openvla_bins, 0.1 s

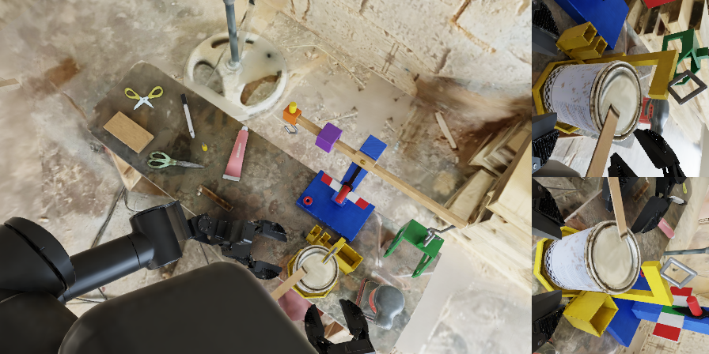R 147 303 829, -16 -55 82, 98 -15 9, 59. L 44 198 885, 82 35 46, -19 91 -37, 64. Camera 995, 0 -36 -93

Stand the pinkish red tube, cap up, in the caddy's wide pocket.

130 126 122 123 124 127 178 126 124 130 127 125 124 198
